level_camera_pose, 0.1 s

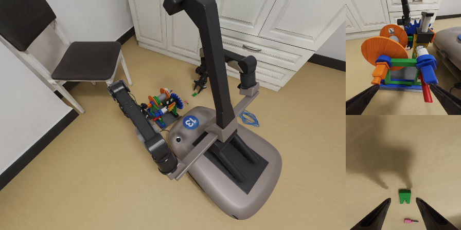R 225 1025 910, -32 91 -25, 63 1 -78, 48. L -163 871 570, 50 71 49, 70 0 -71, 95. Camera 1061, 0 85 53, 100 0 0
R556756478468591475563501422048 L459718392550571549570500429095

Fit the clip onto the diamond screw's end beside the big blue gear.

R556760476468591474563500423048
